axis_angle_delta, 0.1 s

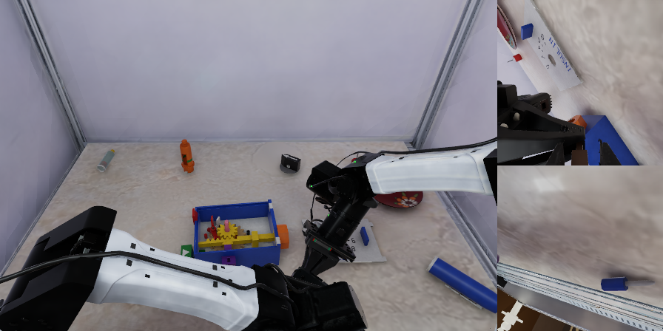R 188 -101 86, -43 52 -74, -32 -85 -41, 9. L 160 -97 93, 73 -28 -62, -44 51 -74, 24. Camera -169 10 665, 77 0 -64, 0 -100 0

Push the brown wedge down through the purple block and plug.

right position: 0.4 -0.6 -0.3; rotation: -0.84 -0.46 -0.28 2.2; gripper: 0.4
left position: -0.7 0.0 0.4; rotation: 0.16 -0.47 -0.87 0.7; gripper: 1.2
